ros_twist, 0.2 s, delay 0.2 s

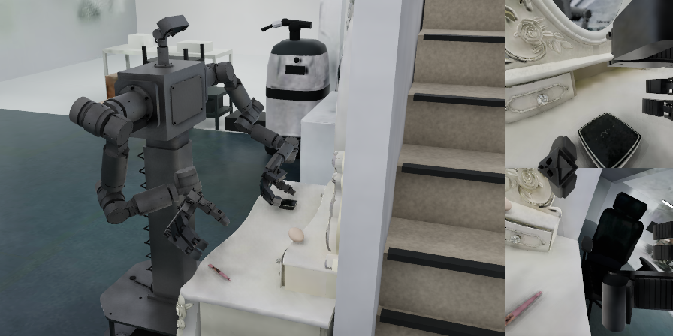R 364 -427 186, 94 1 -34, 9 95 29, 124, tips -61 -28 152, -103 -170 146, -78 -190 142, -6 -90 64. L 395 237 61, 83 -5 -56, 3 -99 13, 112, tips -60 54 145, -86 177 130, -65 205 125, -11 105 32. Camera 942 -1679 892, -32 88 -34, 94 34 0

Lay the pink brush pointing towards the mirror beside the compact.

right_twist: {linear: {x: 0.000, y: 0.000, z: 0.000}, angular: {x: 0.00, y: 0.00, z: 0.00}}
right_gripper: {position: 0.124}
right_thumb: {thumb_x: 0.000, thumb_y: 0.000, thumb_z: 0.000}
right_index: {index_x: 0.000, index_y: 0.000, index_z: 0.000}
right_middle: {middle_x: 0.000, middle_y: 0.000, middle_z: 0.000}
right_ring: {ring_x: 0.000, ring_y: 0.000, ring_z: 0.000}
left_twist: {linear: {x: -0.009, y: 0.004, z: 0.032}, angular: {x: 0.00, y: 0.00, z: 0.00}}
left_gripper: {position: 0.115}
left_thumb: {thumb_x: 0.000, thumb_y: 0.000, thumb_z: 0.000}
left_index: {index_x: 0.000, index_y: 0.000, index_z: 0.000}
left_middle: {middle_x: 0.000, middle_y: 0.000, middle_z: 0.000}
left_ring: {ring_x: 0.000, ring_y: 0.000, ring_z: 0.000}
